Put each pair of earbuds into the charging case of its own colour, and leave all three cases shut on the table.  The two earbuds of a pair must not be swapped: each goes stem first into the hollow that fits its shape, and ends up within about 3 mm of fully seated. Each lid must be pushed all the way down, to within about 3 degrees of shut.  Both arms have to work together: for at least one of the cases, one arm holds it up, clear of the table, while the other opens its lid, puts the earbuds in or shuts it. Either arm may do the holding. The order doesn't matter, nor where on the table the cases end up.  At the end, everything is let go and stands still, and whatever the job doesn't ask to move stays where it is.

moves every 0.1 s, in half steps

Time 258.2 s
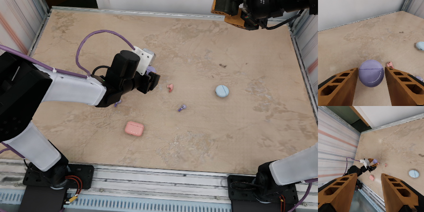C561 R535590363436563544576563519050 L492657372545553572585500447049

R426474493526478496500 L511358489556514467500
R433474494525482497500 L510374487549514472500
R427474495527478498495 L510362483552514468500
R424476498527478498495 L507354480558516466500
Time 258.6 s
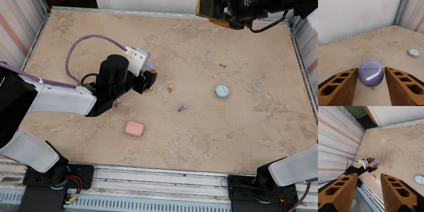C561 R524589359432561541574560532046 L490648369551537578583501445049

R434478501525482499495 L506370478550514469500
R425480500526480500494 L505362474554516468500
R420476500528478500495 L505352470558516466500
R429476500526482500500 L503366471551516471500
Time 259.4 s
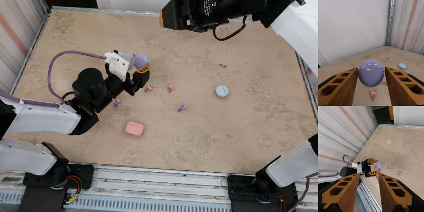C561 R503591354426559531565553554039 L487628361561501580579505439049

R417462492533480506500 L484364450557514471500
R426458493531482507500 L485378452552512475500
R419462487528480506500 L482382449551512476500
R419464487528480506500 L478384446551510476500
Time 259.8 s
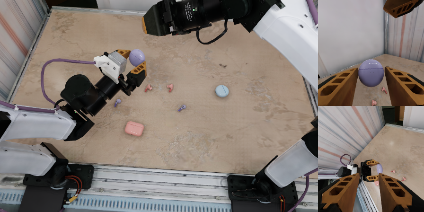C561 R493591351423558527559549564039 L484620356563484576578508438049

R434464490526484507500 L481400452544508480500
R445478492522486506500 L484410459538508483500
R454488497519490503500 L488420464535508486500
R460498503516492502500 L489432468530506488500
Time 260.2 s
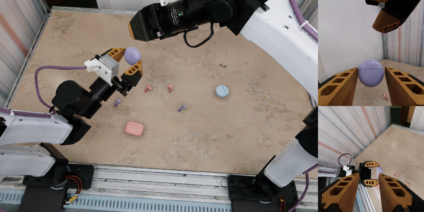C561 R486592349422557523554545571039 L482614352563474573578511438049

R465510503513492499500 L493440473526506490500
R475506508513496499500 L495444476522506491500
R481508507511496500500 L496446478520506492500
R481510506509498501500 L496450480519506493500
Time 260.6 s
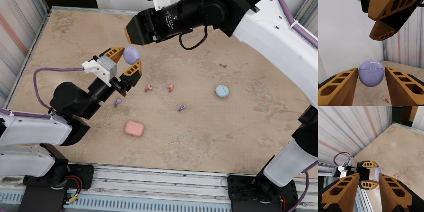C561 R484595349422559522554544572039 L482612351563471572577511438049

R481512506508498499500 L496452480519504493500
R481506506509498501500 L498460484515504494500
R481504506509498501500 L498474490511502496500
R480506504506496500500 L500486496506502498500
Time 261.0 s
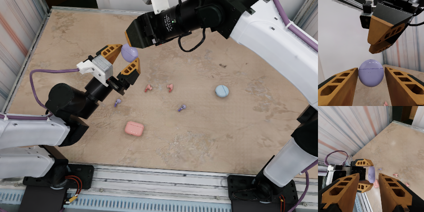C561 R484598350423560522554543572039 L481607349563464569577514437049

R480506504507496501500 L502494499
R482504503507498501500
R484500502507498501500
R484496502510498503500
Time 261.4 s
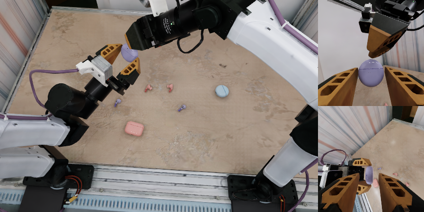C561 R484600350424562521555543572039 L481607348563463568576514437049

R484492502510498503500
R484492502508498503500
R484490502508498503500
R484490502508498503500
R484492502508498503500
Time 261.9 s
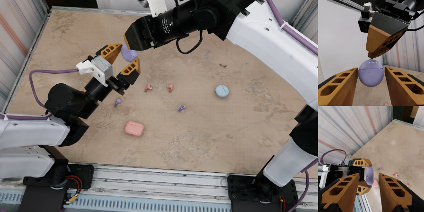C561 R483600350424561521554542573039 L481607348563463568576514437049

R488492503506500504500
R493492505
R497496503
hold
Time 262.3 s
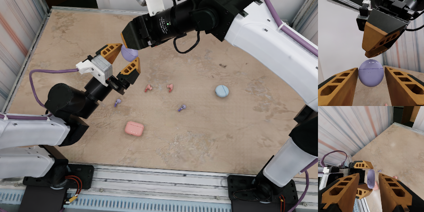C561 R482599350423559523553541574039 L481606349563463568576514437049

hold
L501504502
L501504502
L501504502
L501504502
L501504502
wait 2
R506508498497502497500
R510512498495502498500
R507516495494500496500
R503516492494500496500
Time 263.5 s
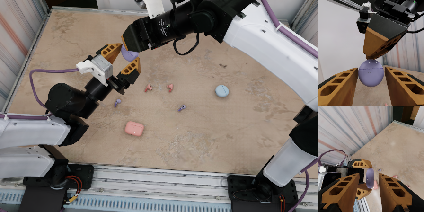C561 R482601350424561522554541574039 L481606349563463568576514437049

R502506495
R501512493
R499516492496498495500
R499516492496498495500
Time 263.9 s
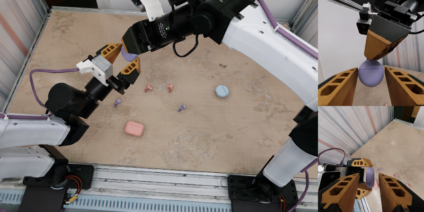C561 R482602349424562521554541574039 L481607349563463568576514437049

R498510494
R499512496
R499514496
R499512498497500497495
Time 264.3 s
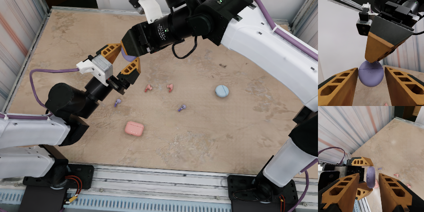C561 R481604349425563520554541574038 L481607349563463568576514437049

R500508500497500497495
R500504500497500499492
R500502500497500499494
hold
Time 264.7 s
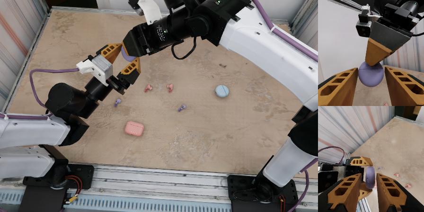C561 R481604349425563520554541573029 L481607349563463568576514437049

hold
hold
hold
hold
